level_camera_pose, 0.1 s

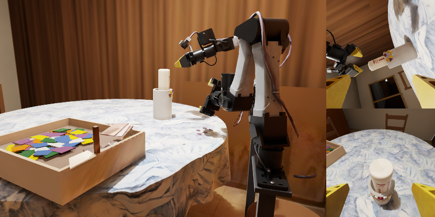R 69 54 1227, -93 37 5, 6 0 100, 93. L 185 180 1037, -31 7 95, -35 92 -19, 94. Camera 326, 0 22 98, 100 0 0
R517514557407537505506500600093 L546545509469507595465592481094

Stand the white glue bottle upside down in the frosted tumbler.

R518515557408539506507500600094
